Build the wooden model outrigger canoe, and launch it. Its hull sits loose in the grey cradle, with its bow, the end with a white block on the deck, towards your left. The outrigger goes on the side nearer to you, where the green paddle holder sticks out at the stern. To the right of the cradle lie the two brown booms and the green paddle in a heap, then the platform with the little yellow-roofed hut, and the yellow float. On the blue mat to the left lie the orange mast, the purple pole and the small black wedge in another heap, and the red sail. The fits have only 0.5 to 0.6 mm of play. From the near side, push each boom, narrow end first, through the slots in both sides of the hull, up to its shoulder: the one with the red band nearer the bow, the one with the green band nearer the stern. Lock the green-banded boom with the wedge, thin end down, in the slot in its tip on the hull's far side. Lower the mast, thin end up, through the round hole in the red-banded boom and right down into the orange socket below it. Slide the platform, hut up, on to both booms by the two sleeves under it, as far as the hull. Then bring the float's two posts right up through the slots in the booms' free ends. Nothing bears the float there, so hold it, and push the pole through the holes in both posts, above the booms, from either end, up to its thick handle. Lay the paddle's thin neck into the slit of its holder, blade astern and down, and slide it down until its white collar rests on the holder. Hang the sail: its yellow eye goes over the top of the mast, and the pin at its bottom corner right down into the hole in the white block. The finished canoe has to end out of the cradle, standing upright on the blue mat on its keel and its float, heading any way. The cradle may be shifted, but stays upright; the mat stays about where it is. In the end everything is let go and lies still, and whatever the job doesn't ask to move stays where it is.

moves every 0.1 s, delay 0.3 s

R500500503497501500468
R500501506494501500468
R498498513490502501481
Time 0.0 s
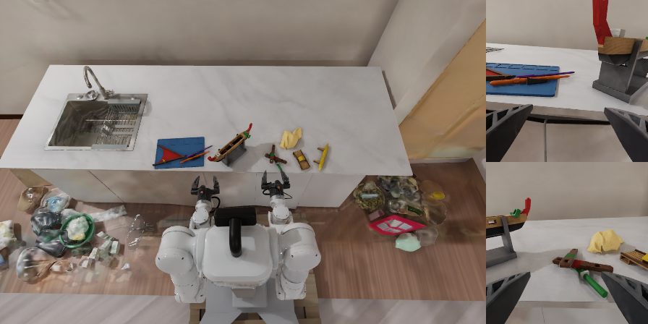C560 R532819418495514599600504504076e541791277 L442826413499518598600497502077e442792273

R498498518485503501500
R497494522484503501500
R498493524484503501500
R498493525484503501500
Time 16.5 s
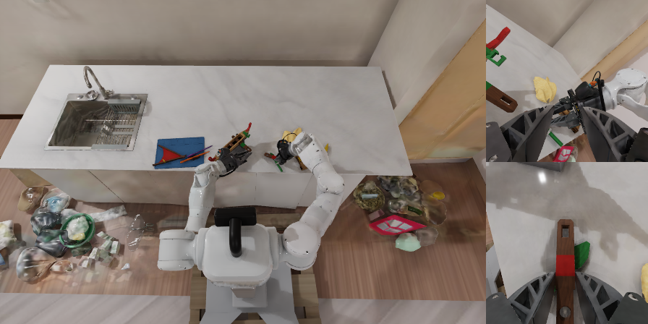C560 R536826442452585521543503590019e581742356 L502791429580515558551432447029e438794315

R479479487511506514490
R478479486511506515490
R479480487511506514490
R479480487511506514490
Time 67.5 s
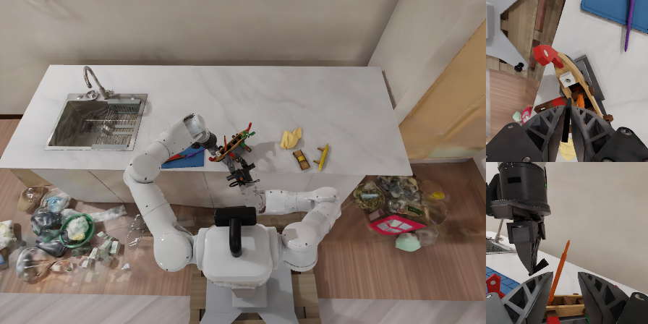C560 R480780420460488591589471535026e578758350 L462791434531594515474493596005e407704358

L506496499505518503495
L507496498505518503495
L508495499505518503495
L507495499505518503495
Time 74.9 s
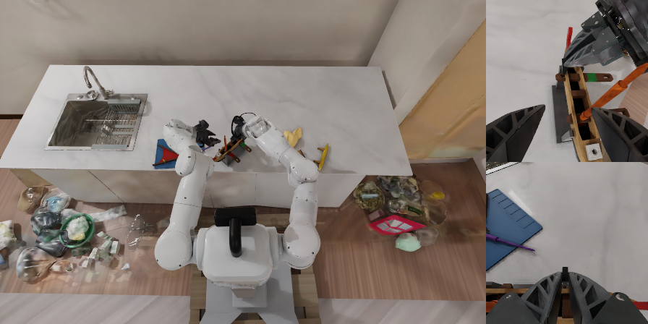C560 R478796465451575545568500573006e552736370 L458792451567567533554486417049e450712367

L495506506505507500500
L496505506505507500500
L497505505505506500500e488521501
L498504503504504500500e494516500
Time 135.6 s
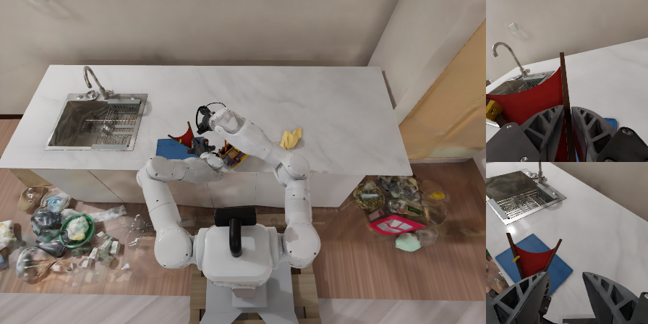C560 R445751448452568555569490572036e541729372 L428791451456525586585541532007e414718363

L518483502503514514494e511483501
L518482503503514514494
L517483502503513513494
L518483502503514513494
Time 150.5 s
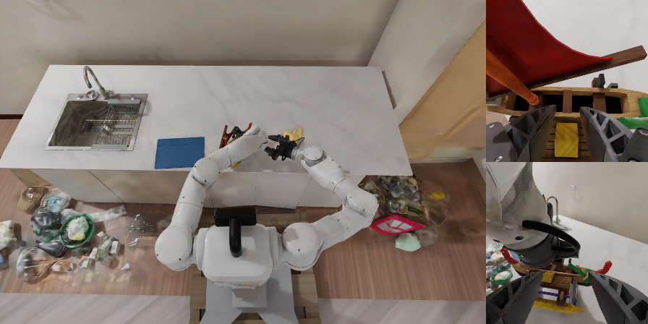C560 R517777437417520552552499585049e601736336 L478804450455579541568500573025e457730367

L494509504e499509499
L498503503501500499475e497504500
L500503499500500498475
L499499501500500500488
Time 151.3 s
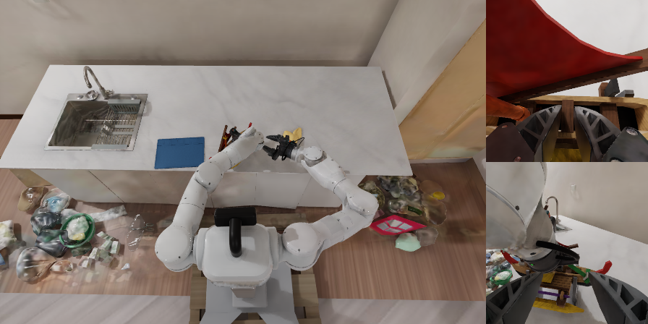C560 R517777437417520552552499585049e601736336 L474810452455579541568500573012e458735366

L500488501
L500482501
L500475502
L500471502
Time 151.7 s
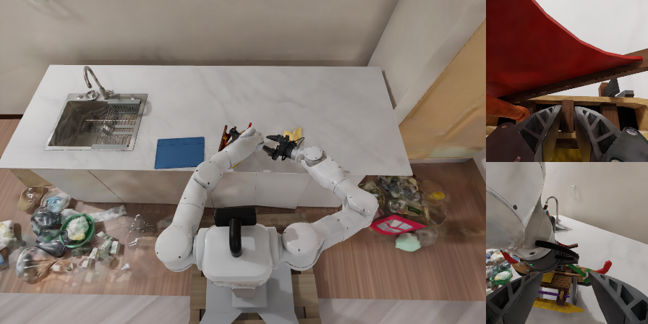C560 R517777437417520552552499585049e601736336 L474809452455579542568500573012e457734366

L498469503
L497470503
L485478505500503500490
L476485507500506500490
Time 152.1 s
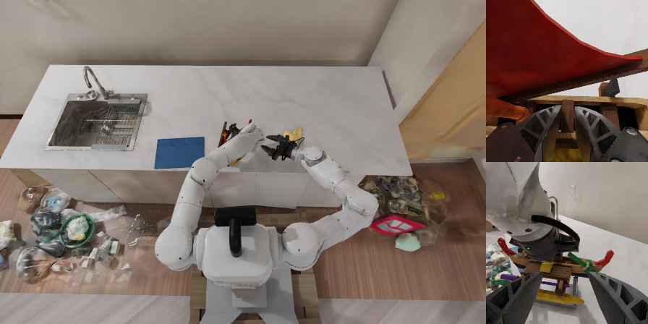C560 R517777437417520552552499585049e601736336 L474799452456579542568500573012e453728368

L466492509500507500490
L466495509500508500490
L473497506500505500490
L474496506501505500490
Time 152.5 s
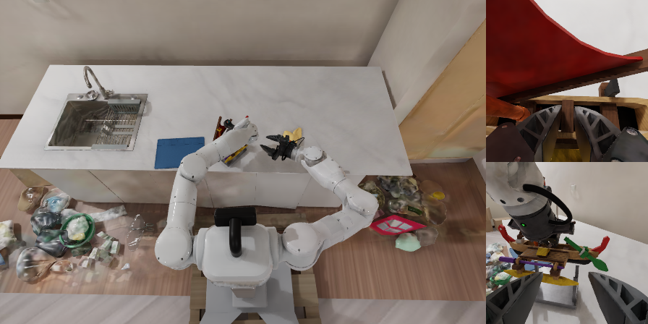C560 R517777437417520552552499585049e601736336 L466794454459580544573500568012e443723369

L471497508501508500490
L471497507500505500490
L473497506500505500490
L471497508501507500490
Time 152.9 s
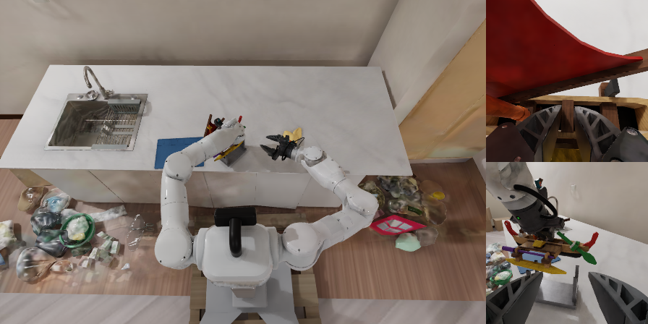C560 R517777437417520552552499585049e601736336 L454794456464580547579500561012e430721368

L471497507501505500490
L472499506500505500490
L470501507500507500490
L472500506501504501490e480505493
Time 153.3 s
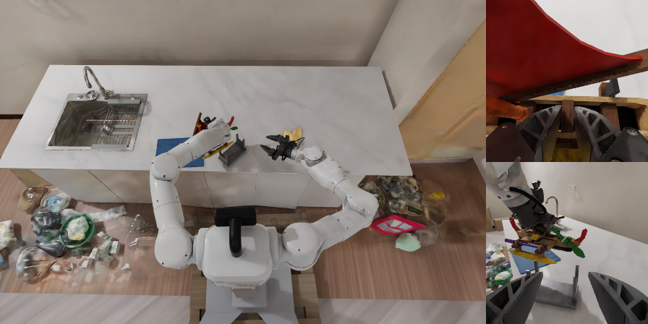C560 R517777437417520552552499585049e601736336 L442794458468580550584500555012e419720365

L475504506501504500490e482508493
L475512506499507499490
L474510504499504500490
L474510505500503500490
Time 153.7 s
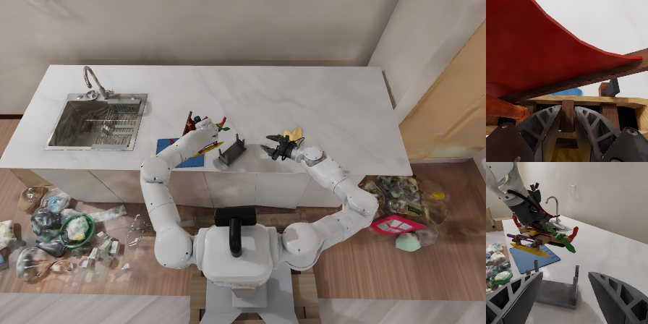C560 R517777437417520552552499585049e601736336 L433796460472580553589500546012e411721362

L473513507500506500490
L472512505500504501490
L472511505500504500490
L472513507500506499490
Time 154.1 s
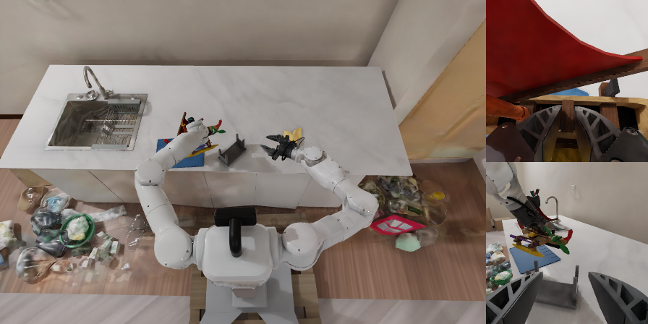C560 R517777437417520552552499585049e601736336 L423801462478581554592500538012e406723360

L471511505e491510495
L472511504500503501490e493511495
L473513507500506499490
L473511505500503500490
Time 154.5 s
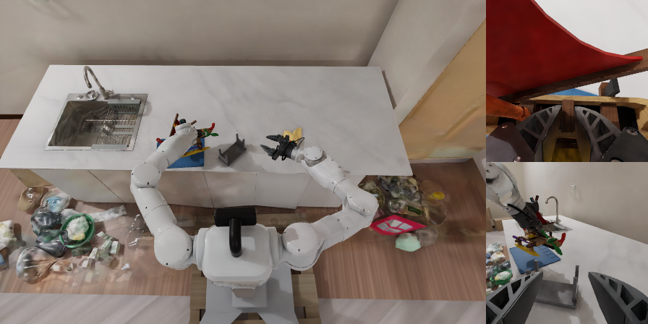C560 R517777437417520552552499585049e601736336 L412806464481581555595500532012e402725358

L475510504500502501490
L481511505500504500490
L479510504500503501490
L486506503
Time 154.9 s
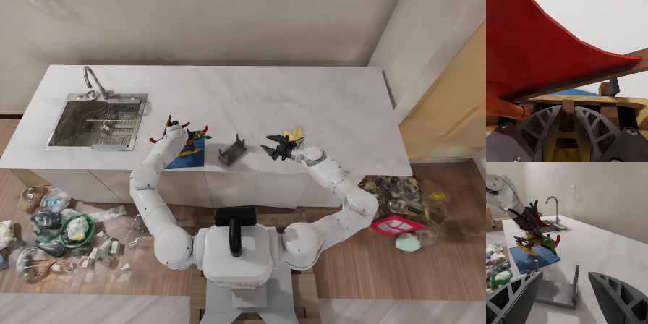C560 R517777437417520552552499585049e601736336 L404811465486582556597499525012e401729357

L492507502
L496508502501501500490
L496508502
L495506502
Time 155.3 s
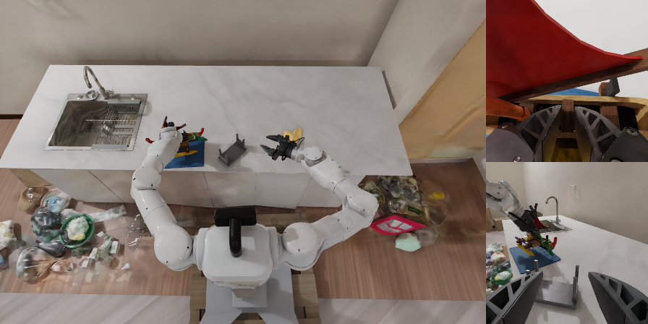C560 R517777437417520552552499585049e601736336 L398815466487582556597500522012e402731357

L496506503
L498503502
L499503502
L499504502
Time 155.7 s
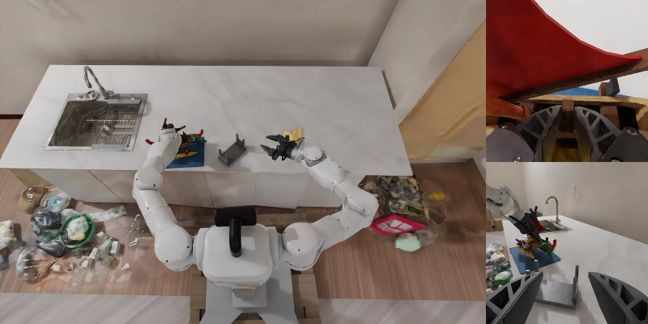C560 R517777437417520552552499585049e601736336 L396819466488582556598500521012e403733358

L499504501
hold
L500498502
L500498502
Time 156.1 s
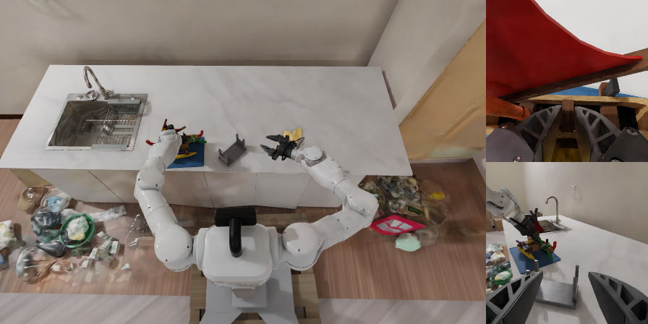C560 R517777437417520552552499585049e601736336 L396821466488582556598500521012e404734358

L500498502
L499498502
L500498501
L500499501
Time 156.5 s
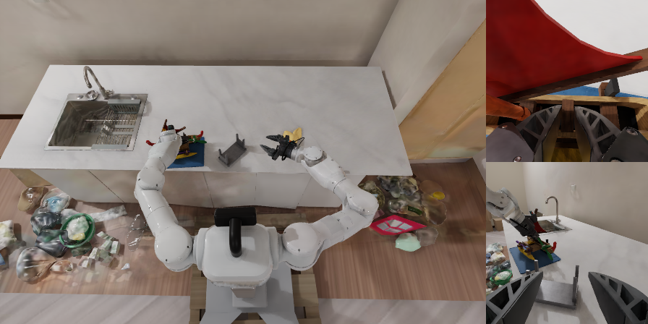C560 R517777437417520552552499585049e601736336 L396821466488582557598500521012e404734358

hold
hold
hold
hold
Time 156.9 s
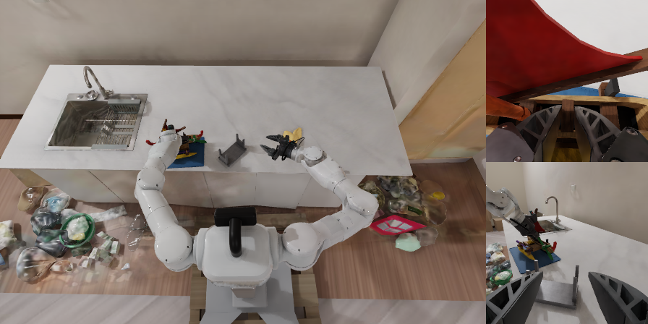C560 R517777437417520552552499585049e601736336 L396820467488581557598500522012e404734358

hold
hold
hold
hold
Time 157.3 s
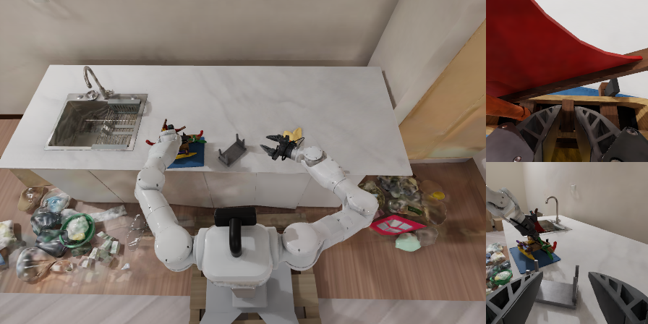C560 R517777437417520552552499585049e601736336 L396820467488581557598500522012e404735358

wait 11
L500503500
L500506500499500500490
L500507499
L499508499
L499509499
L499509499
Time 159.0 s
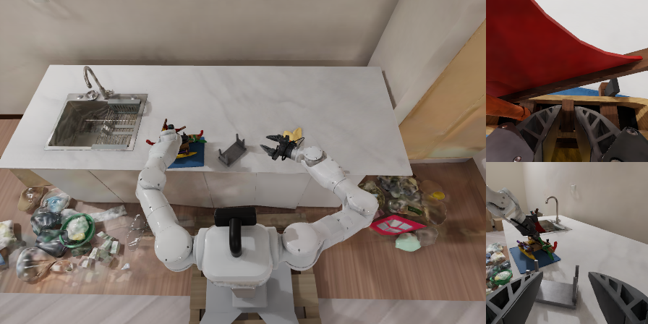C560 R517777437417520552552499585049e601736336 L396821467488582557598500521012e405735359

L499508499
L499507498
L499507498
L499507498
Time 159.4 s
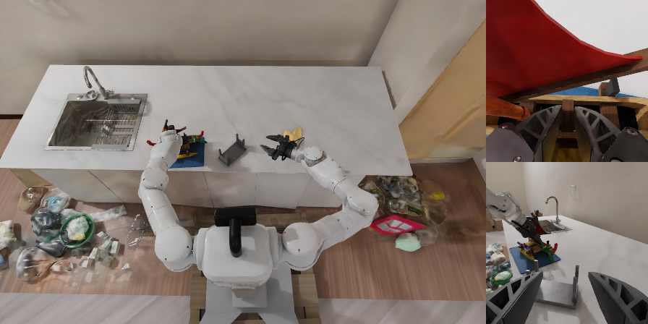C560 R517777437417520552552499585049e601736336 L396823468488582556598500521012e407737359

L499506498
L500500500
hold
hold
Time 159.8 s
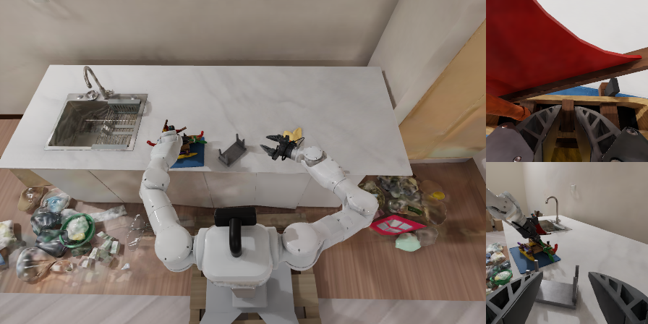C560 R517777437417520552552499585049e601736336 L396824468488581557598499522012e408737359

hold
hold
L499502500
L499503500
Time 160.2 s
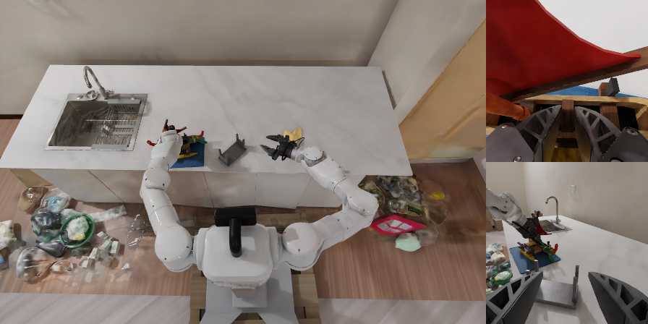C560 R517777437417520551552499585049e601736336 L396824468488582556598500521012e408738360

L500503499500500499514
L500503499500500499513
L500503499500500500511
L500503498
L501504498
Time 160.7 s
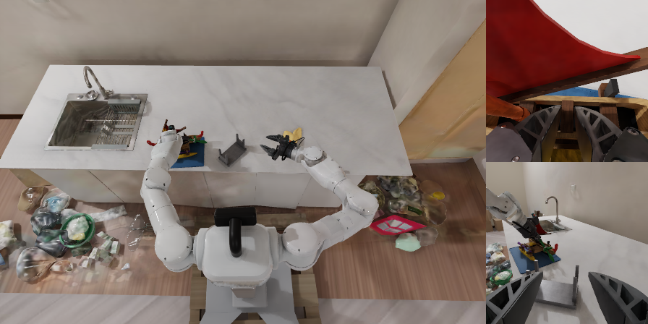C560 R517777437417520552552499585049e601736336 L396824468488581557598499522022e408738360

L500503498
hold
L501495496
L502490493
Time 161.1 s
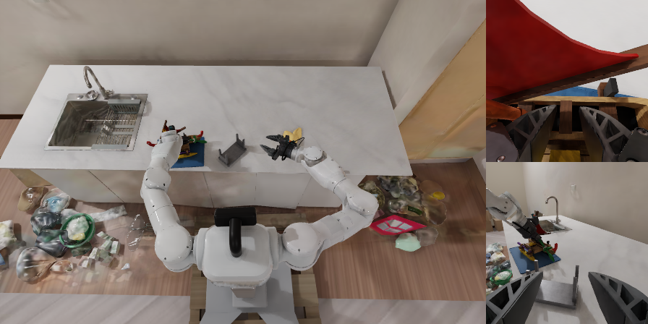C560 R517777437417520552552499585049e601736336 L396824468488582557598500522024e407737359

L504477487
L506469481
L508463480501501499516
L510464480501501499516
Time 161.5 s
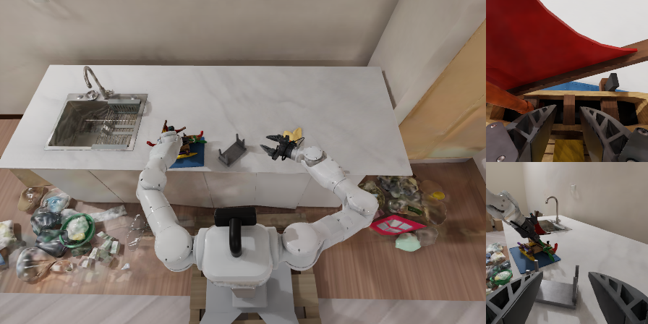C560 R517777437417520552552499585049e601736336 L396821464487582556597501522024e402734356

L508472485501501499509
L505480490e486495487
L503490496e493501493
L502497499
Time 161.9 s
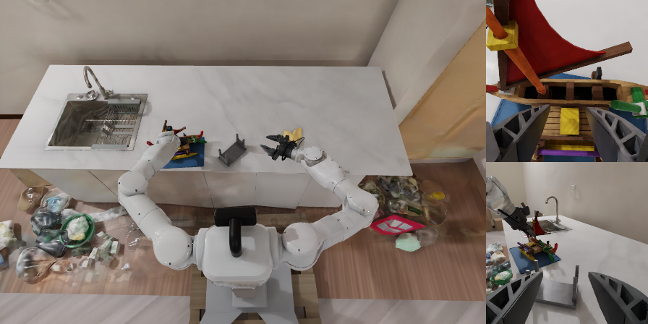C560 R517777437417520552552499585049e601736336 L398809456488582556598500522039e391726349

hold
hold
hold
hold
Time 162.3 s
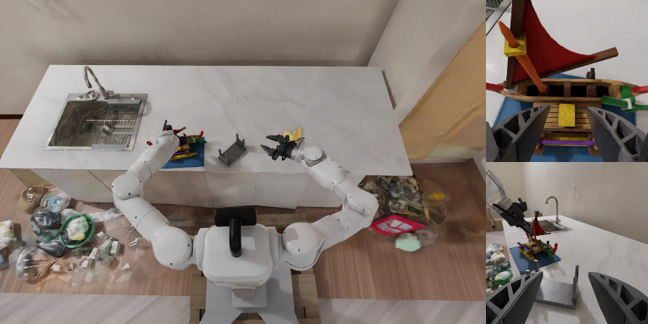C560 R517777437417520551552499585049e601736336 L399806455488581557598499521039e389725347

hold
hold
hold
hold
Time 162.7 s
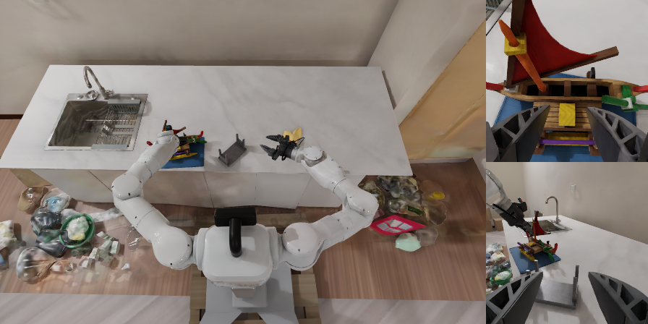C560 R517777437417520551552499585049e601736336 L399806455488582557598499521039e389725347

hold
hold
hold
hold
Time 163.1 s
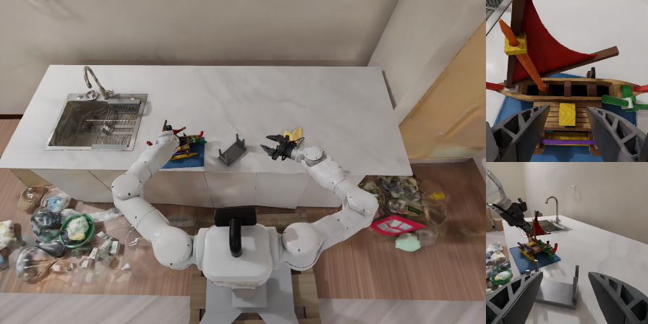C560 R517777437417520551552499585049e601736336 L399806455488582557598499521039e389725347

hold
hold
hold
hold
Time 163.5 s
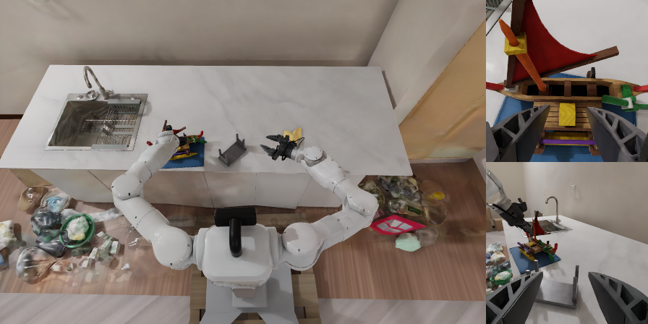C560 R517777437417520551552499585049e601736336 L399806455488582557598499521039e389725347

done
